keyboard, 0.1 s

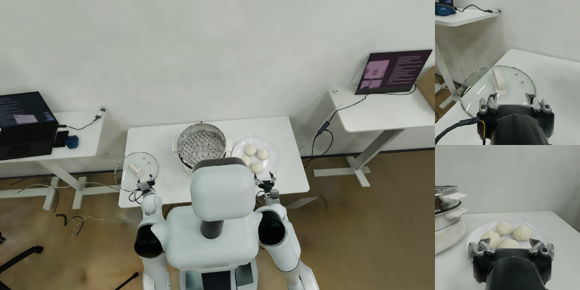R 250 1352 624, -12 31 94, 99 8 10, 91. L -463 1355 594, -38 55 74, 88 -2 47, 66. Camera 1461, -1 86 52, 100 2 0

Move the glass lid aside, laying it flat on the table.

L> a8 f2 w9 k2 q3 l2 x1
